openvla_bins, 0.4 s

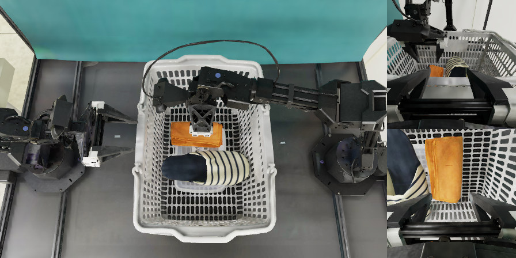R 20 -30 821, -3 35 94, 3 -94 35, 63. L -157 14 708, 100 4 7, -1 93 -38, 64. Camera 953, 0 -35 -94

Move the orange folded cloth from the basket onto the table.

121 137 161 128 133 124 253 128 128 128 128 128 128 255
